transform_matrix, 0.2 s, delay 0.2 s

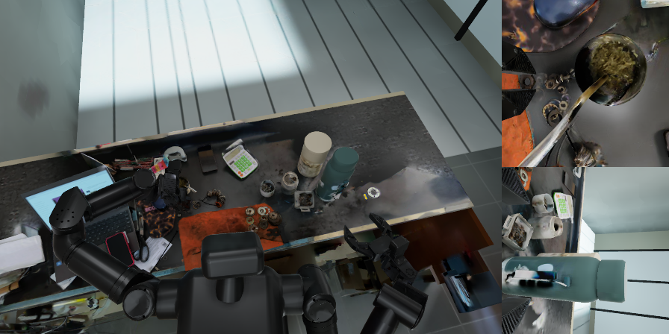R 270 -434 226, 89 39 -24, 41 -91 0, 103. L 393 222 47, 4 -2 -100, 1 -100 2, 18. Camera -93 -48 1276, 48 -2 -87, -3 -100 0
right matrix: 0.224 0.406 0.886 0.270 0.098 -0.914 0.394 -0.434 0.970 -0.002 -0.244 0.226; gripper: 0.103
left matrix: 0.999 0.006 0.043 0.393 0.007 -1.000 -0.020 0.222 0.043 0.020 -0.999 0.047; gripper: 0.018

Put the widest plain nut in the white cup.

left matrix: 0.999 0.007 0.049 0.392 0.008 -1.000 -0.022 0.219 0.049 0.023 -0.999 0.055; gripper: 0.008
